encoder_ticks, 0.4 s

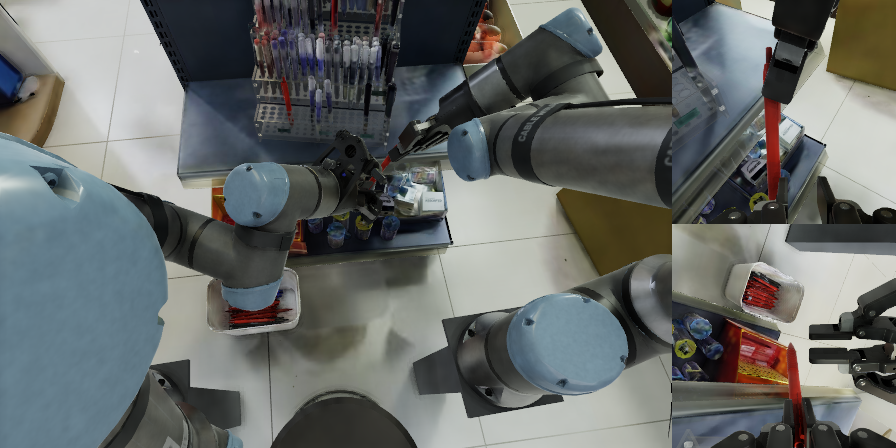R joints -79 -89 -141 -30 132 176, 366 -188 667, 1 68 -74, -33 70 64, 10. L joints -119 -106 -143 18 69 24, 319 -135 628, 34 -60 -73, -87 -49 0, 24. Camera -21 -15 1250, 41 -6 -91, -15 -99 0
1147,1040,449,1705,3546,4050,10,692,840,419,2257,2833,2320,24

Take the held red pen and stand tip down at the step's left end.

1546,1087,607,1634,3088,4569,0,855,930,312,2043,2827,2651,24
